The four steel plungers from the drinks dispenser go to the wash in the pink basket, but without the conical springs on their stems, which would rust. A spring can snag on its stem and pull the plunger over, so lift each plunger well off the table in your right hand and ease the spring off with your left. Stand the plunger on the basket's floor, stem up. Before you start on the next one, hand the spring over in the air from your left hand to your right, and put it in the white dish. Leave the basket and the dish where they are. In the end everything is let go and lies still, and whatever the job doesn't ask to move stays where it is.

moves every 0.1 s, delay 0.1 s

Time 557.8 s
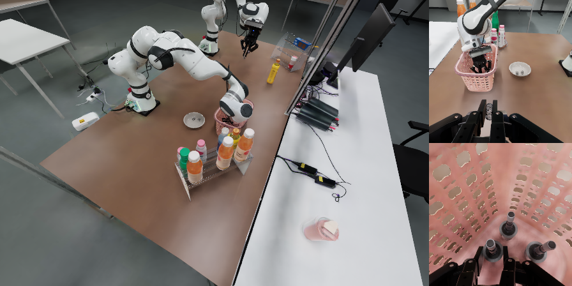C553 R544706452488582556598499521032e454588451 L565628537466557425409498540013e533551684

R498499501
R498499502
R499499502
hold
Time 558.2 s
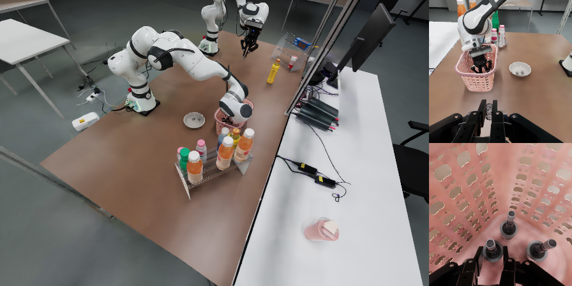C553 R543706452488582556598500520032e454588450 L565628537466557425409498540013e533551684

hold
hold
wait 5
R499499499500500500514
R499499499500500500512
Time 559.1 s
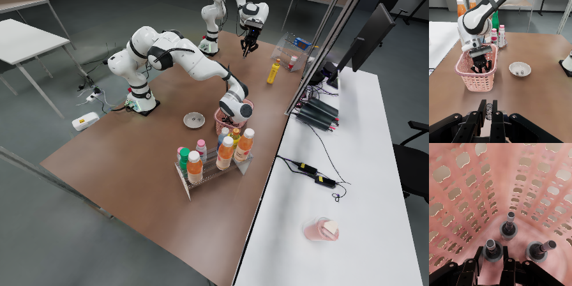C553 R544705453488582556598500520032e454588450 L565628537466557425409498540013e533551684

R499500500500500500512
R499500500500500500507
R498501500
R499502500
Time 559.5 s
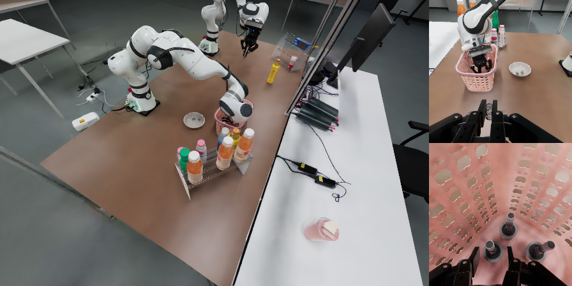C553 R544705453488582556598500520044e454588450 L565628537466557425409498540013e533551684

R499502499
R500502499
R500502499
hold
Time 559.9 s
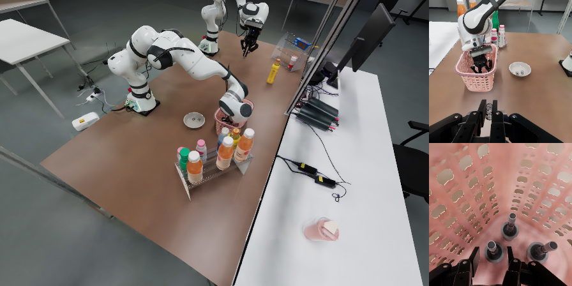C553 R543705453488582556598500520044e454587450 L565628537466557425409498540013e533551684

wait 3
R502484497
R503467493
R502439494
R501416495
R500401498
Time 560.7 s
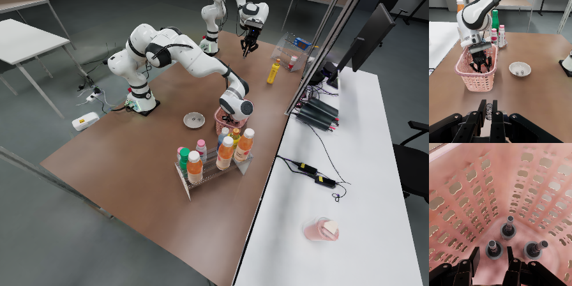C553 R544694451489582556598499520044e451582451 L565628537466557425409498540013e533551684

R499396500
R502401513502503501500
R504408524503505501500
R511432551507512500500
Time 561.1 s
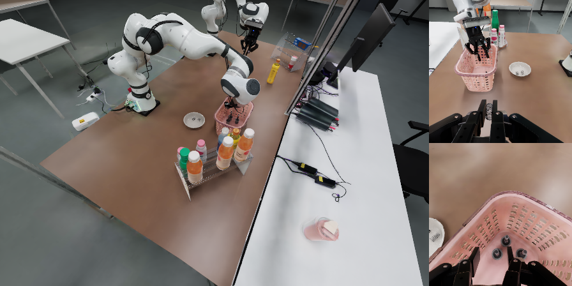C553 R544668451489583555598500520044e445572455 L565628537466557425409498540013e533551684

R516452573510517500500
R517470588512521500500
R515480595511522500500
R513482596511523500500
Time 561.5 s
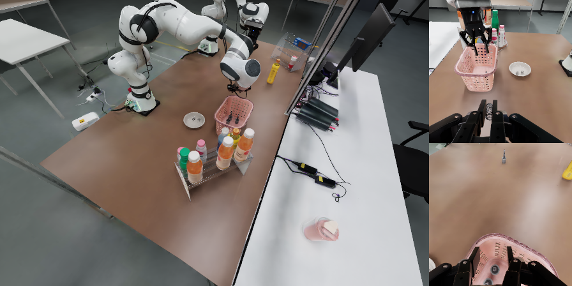C553 R550652470500578563600497503044e439563461 L565628537466557425409498540013e533551684

R512480594510523500500
R511477591510523500500
R512475588510523500500
R512476582509523500500
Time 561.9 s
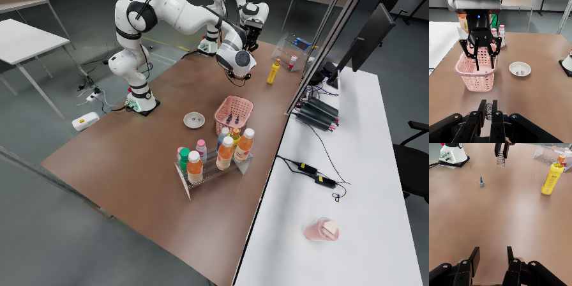C553 R556646503518570570598497478044e433555471 L565629537466557425409498541013e533551684

R513477576509522500500
R514479566507515500500
R516481558505509500500
R518482546503504501500
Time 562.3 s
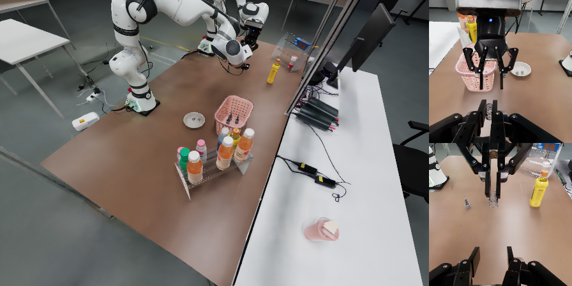C553 R559642525529566569593499462044e429552479 L565629537466557425409498541013e533551684

R520483538503503500500
R521484529503502500500
R521487523503501500500
R520490519503501500500
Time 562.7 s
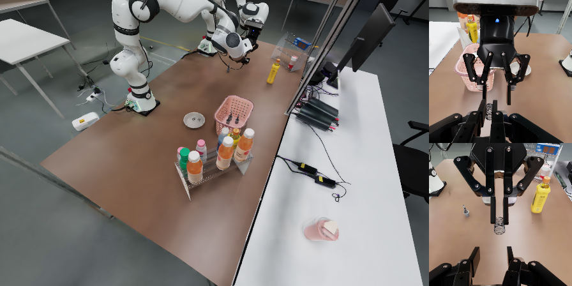C553 R561638534530566569592499460044e430552482 L565629537466557425409498541013e533551684

R520493517
R518495513
R516496511
R514496508
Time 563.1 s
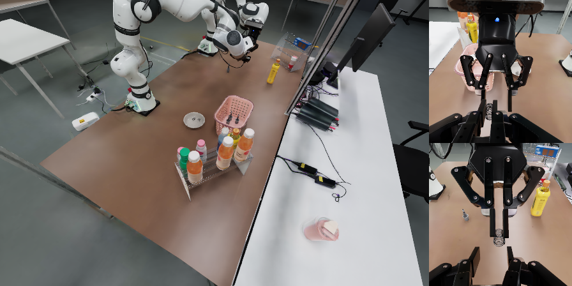C553 R563637536531565569592499460044e431552482 L565629537466557425409498541013e533551684

R514496506
R513496506
R513496506
R512497505
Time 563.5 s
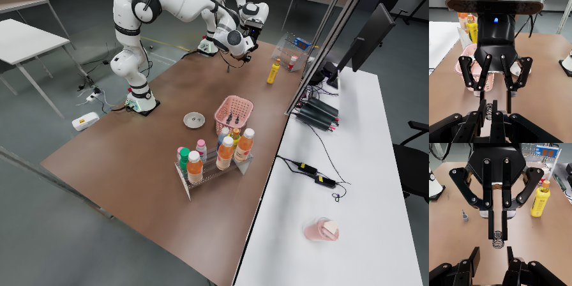C553 R564637537531565569591500460044e432553482 L565629537466557425409498541013e533551684

R509498504
R505499502
hold
hold
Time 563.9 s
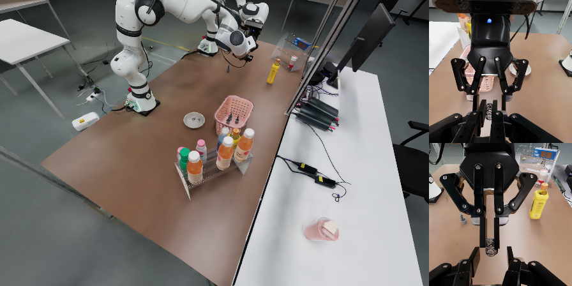C553 R567637538531564570591500459044e434554482 L565629537466557425409498541013e533551684

R497499500
R496499500
R496499500
R496499500
R496499499
R497499499
R497499499
R497499499
R497499499
R497499499
R497500499
R497501499
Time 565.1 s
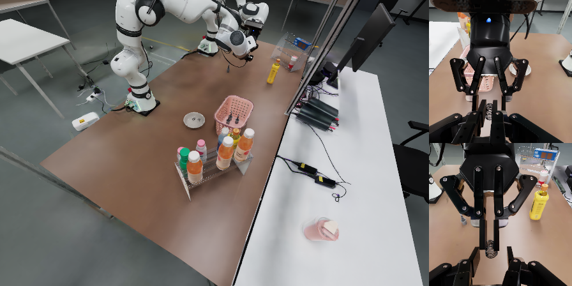C553 R567636539531564570592500460044e434554482 L565629537466557425409498541013e533551684

R497502498
R498502498
R499501498
hold
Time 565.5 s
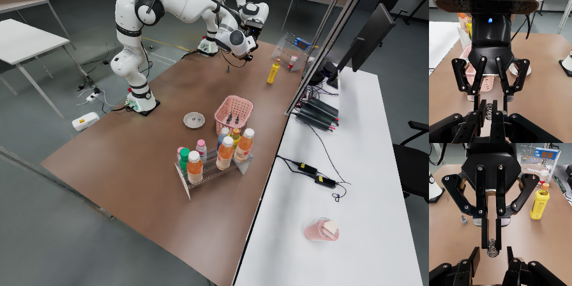C553 R566637539531564570592500460044e434554482 L565629537466557425409498541013e533551684

hold
hold
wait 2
R500500500500500500460
R500500500500500500460
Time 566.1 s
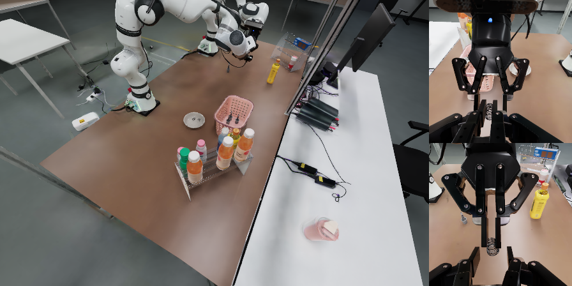C553 R566637538531564570591500460043e433554482 L565629537466557425409498541013e533551684

R500500500500500500460
R500500500500500500473
R500500500500500500481
R500500500500500500481
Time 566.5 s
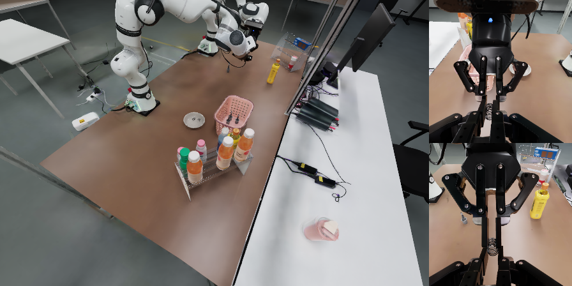C553 R566637538531564570592500460019e433554482 L565629537466557425409498540013e533551684

R500500500500500500481
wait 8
L500500500500500500515
L500500500500500500515
L500500500500500500515
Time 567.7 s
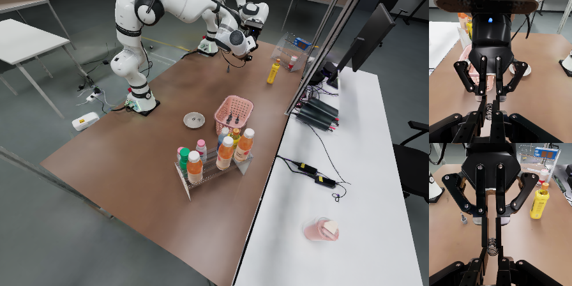C553 R566637538531564570592500460019e433554482 L565629537466557425409498541019e533551684

L500500500500500500509
hold
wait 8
R495512490
R489524478
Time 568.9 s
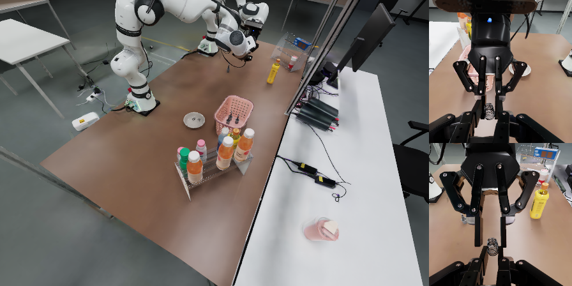C553 R566637538531564570591500460019e433554481 L565629537466557425409498541028e533551684

R472535460492500503490
R457540446485500506490
R443539438477499509490
R434533437473500511490
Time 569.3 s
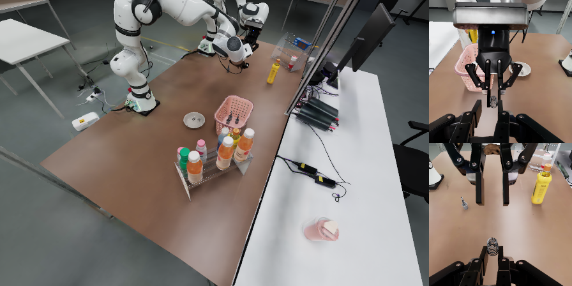C553 R557650524526574562592501460019e430552481 L565629537466557425409498541028e533551684

R429529439472501512490
R428527440471501512490
R428529441471501511490
R430530441471501511490
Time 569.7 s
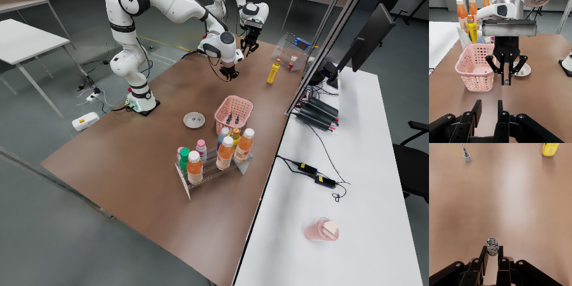C553 R539659506516591539592501460019e421547483 L565629537466557425409498541028e533551684

R432531442474500510490
R434531442478500508490
R436531442483500505490
R437531442487500503490
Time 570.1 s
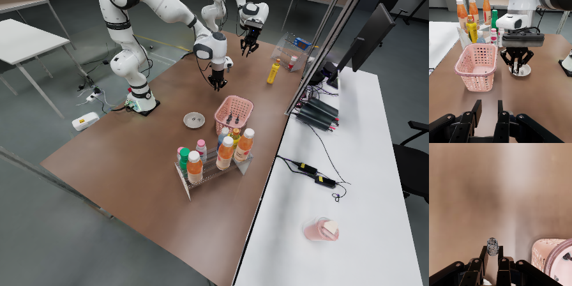C553 R515671485502599511592503460019e411544484 L565629537466557425409498541028e533551684

R437530440489500502490
R437530439490500501490
R437529440491499501490
R438529441491498501490
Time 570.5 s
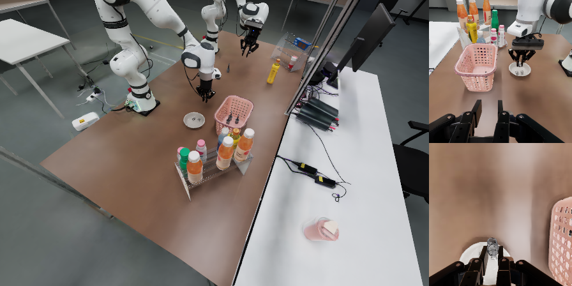C553 R498680469498600501591503459019e405542484 L565629537466557425409498541028e533551684

R445533447491498501490
R453537453492498501490
R468543467493498500490
R481548478494499500490
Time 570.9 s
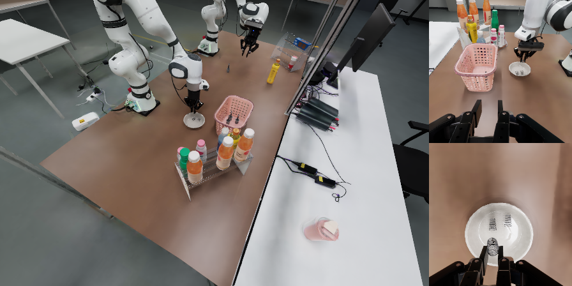C553 R477692451494599490591501460019e404542481 L565629537466557425409498541028e533551684

R494549490496499500490
R503548496498500501490
R508541499
R512533498499500500490
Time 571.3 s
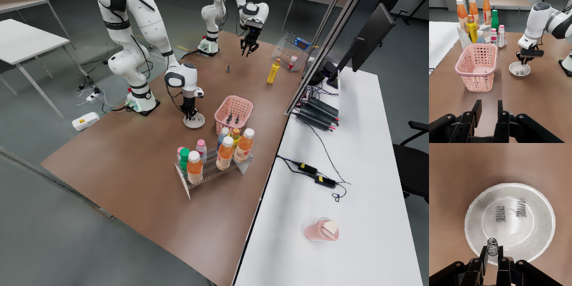C553 R472704449492599485592501460019e411544476 L565629537466557425409498541028e533551684

R515522497
R516513498
R515507499
R514504499
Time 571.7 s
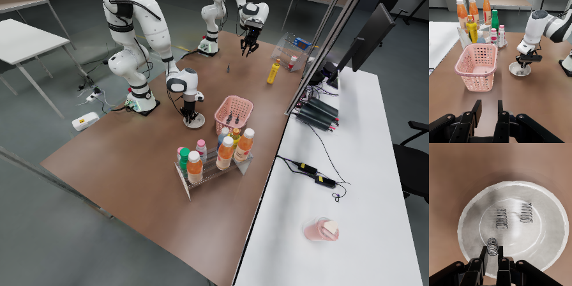C553 R473709448491598484591501459019e417547472 L565629537466557425409498541028e533551684

R513503499
R512503499
R510504499
R507504499
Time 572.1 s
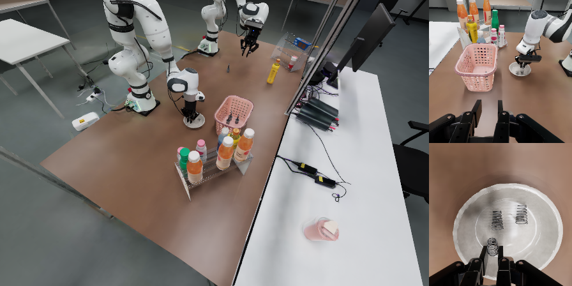C553 R475708448493598484592500460019e418547472 L565629537466557425409498541028e533551684

R503504500
R501503500
hold
hold
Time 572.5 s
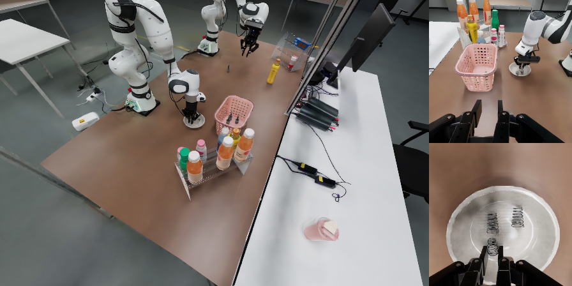C553 R476710448493598484592500460019e420548471 L565629537466557425409498541028e533551684

R499498500
R499497500
R499497500
R499497500
R499498500
R499498500
R499498500
R499498500
R499498500
R499498500
R499498500
R499498500
R499498500
R498499501
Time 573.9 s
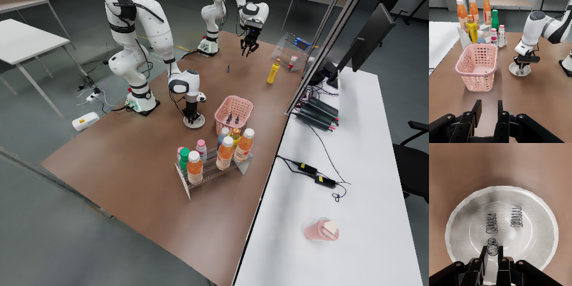C553 R476709448493598484592500460019e420548471 L565629537466557425409498541028e533551684

R498500501
R497500501
R498500501
hold
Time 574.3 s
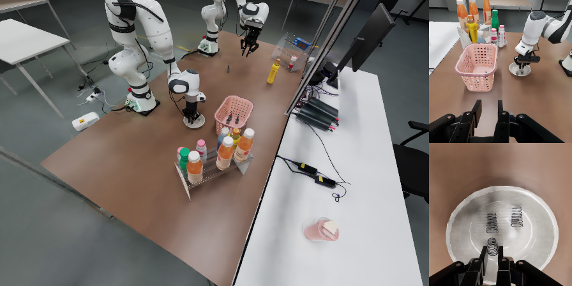C553 R476709448493598484592500460019e419548471 L565629537466557425409498541028e533551684

hold
hold
hold
R500500500501500500514 L506500515
R499500500501500500508 L513500529
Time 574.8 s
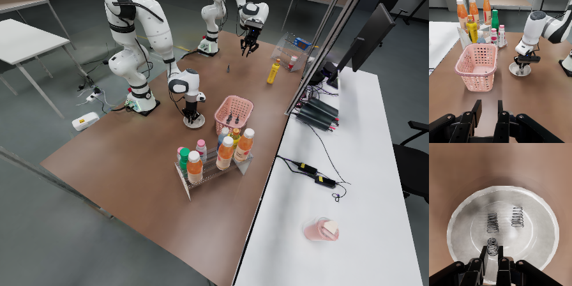C553 R476709448493598484592500460019e419548471 L565629537466557425409498541028e533551685

R499500500501500500508 L523500552
L528497571
R500482500502499500500 L529495580499500501500
R500464500504498499500 L526493582
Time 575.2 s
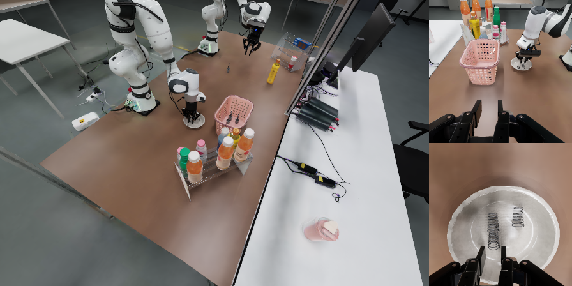C553 R476709448493599485591500460027e417547473 L574630551467558425408499540028e532548690

R506441512507496498500 L520493575
R510424524509495497500 L515494567
R520434548510494496500 L512494557
R528450568509493496500 L510495549
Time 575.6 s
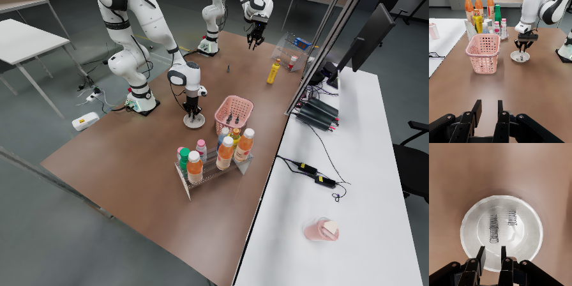C553 R480692454495600495593503462027e406543480 L582629571468558425408500540028e528544700

R535473583510493496500 L508496541
R539490591511493498500 L507496535
R543498591511494498500 L504496528499501501500
R548500589512495499500 L502496523
